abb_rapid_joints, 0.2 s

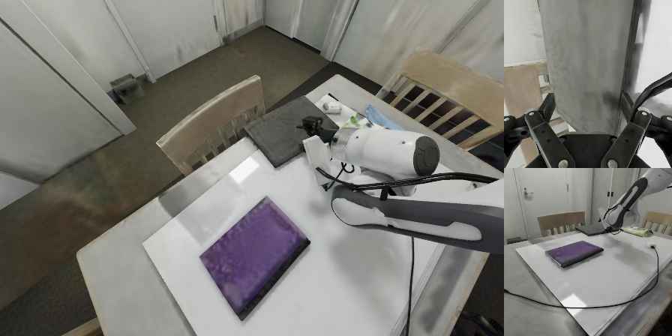R joints -15 61 4 -89 -2 196 84, 817 -175 53, 71 -13 -69, -68 8 -73, 88. Camera 655 194 544, 34 -29 -89, -65 -76 0
MoveAbsJ [-15.2,60.9,3.6,-89.1,-1.7,196.2,83.8], vmax, fine, tool0;
g_MoveTo 88.4;

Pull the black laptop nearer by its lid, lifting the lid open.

MoveAbsJ [-15.4,61.2,3.6,-89.4,-1.8,197.3,83.7], vmax, fine, tool0;
g_MoveTo 88.2;
